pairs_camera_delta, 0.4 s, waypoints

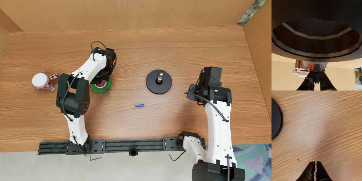R 286 16 764, 10 1 99, 95 29 -10, 0. L -268 -63 876, -68 27 68, 14 96 -24, 9. Camera 907, -1 -32 -95

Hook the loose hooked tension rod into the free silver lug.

R: position x=+0 y=+0 z=+0 rotation rx=+0.0 ry=+0.1 rz=+0.0 | L: position x=+6 y=-1 z=-1 rotation rx=+0.0 ry=+1.4 rz=-0.2 grip=-9
